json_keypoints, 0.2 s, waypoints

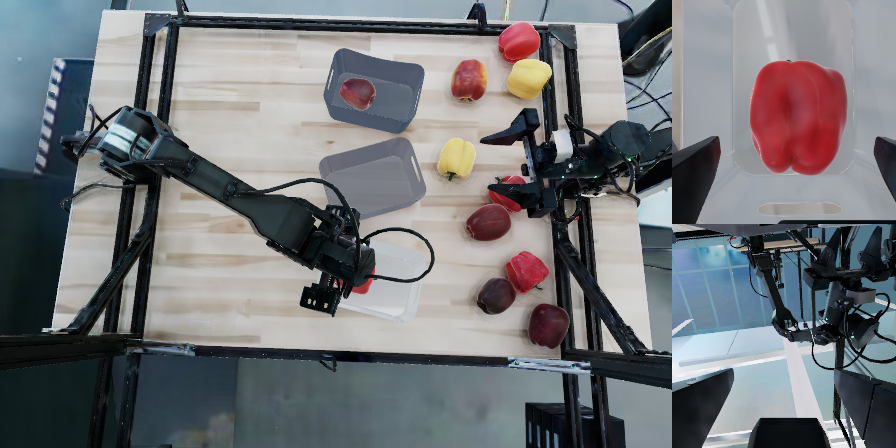R -34 -224 218, -8 99 9, -99 -9 10, 80. L -203 16 105, -9 -35 -93, -98 22 1, 80. Camera -309 25 959, 21 1 -98, 3 -100 0
{"right": {"points": [-24.3, -343.3, 207.0, 15.8, -219.7, 212.8, -83.7, -228.6, 222.5]}, "left": {"points": [-192.8, 58.2, 216.9, -251.8, 27.5, 105.3, -154.5, 5.5, 104.5]}}

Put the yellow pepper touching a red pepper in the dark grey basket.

{"right": {"points": [-24.3, -343.3, 206.9, 15.8, -219.6, 212.7, -83.8, -228.6, 222.3]}, "left": {"points": [-175.1, 78.9, 241.2, -237.2, 40.3, 133.6, -139.0, 19.9, 131.1]}}
